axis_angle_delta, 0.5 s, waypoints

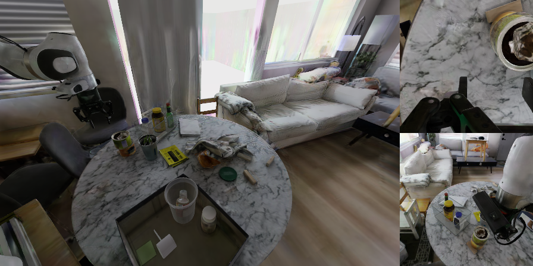R 467 189 237, 1 1 -100, 94 -35 1, 60. Camera 240 -518 606, 67 47 -57, 58 -82 0

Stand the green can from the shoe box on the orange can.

position: -0.1 -0.1 0.1; rotation: -0.52 0.72 -0.46 0.1
